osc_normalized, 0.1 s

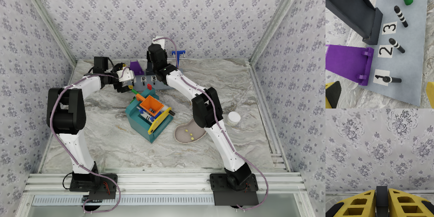R 628 37 206, 97 10 -24, 8 -99 -12, 11. L 514 187 112, 55 -56 -62, -83 -25 -51, 90. Camera -112 -3 855, 50 1 -86, 0 -100 -1

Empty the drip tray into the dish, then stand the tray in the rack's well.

[0.009, -0.001, -0.024, 0.000, 0.002, -0.004, 1.00, 0.000, 0.000, 0.000, 0.000, 0.000, 0.000, -0.93]
